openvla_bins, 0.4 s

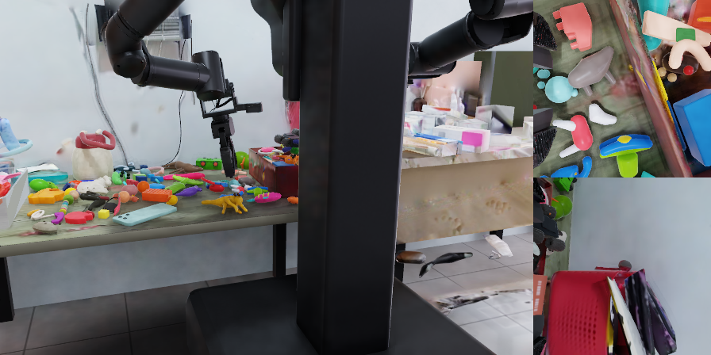R 226 -257 1438, -43 5 90, 90 -10 43, 82. L -103 -15 1451, 18 95 25, -5 26 -96, 38. Camera 405, 0 -97 -26

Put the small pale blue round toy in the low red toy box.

128 128 128 128 128 128 255 128 140 131 128 128 128 119
